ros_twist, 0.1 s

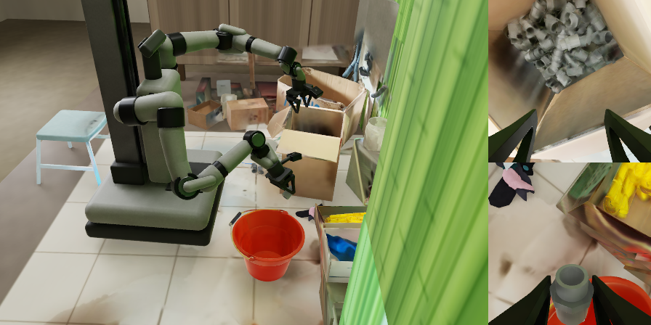R 489 -116 245, 53 0 -85, 55 -76 34, 35. L 523 258 399, 17 2 -98, -66 -74 -13, 59. Camera 448 -1290 1165, -9 82 -56, 99 11 0

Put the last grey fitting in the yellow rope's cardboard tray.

right_twist: {linear: {x: 0.102, y: -0.070, z: 0.038}, angular: {x: 0.16, y: -0.12, z: -0.33}}
right_gripper: {position: 0.000}
left_twist: {linear: {x: 0.000, y: 0.000, z: 0.000}, angular: {x: 0.00, y: 0.00, z: 0.00}}
left_gripper: {position: 0.059}
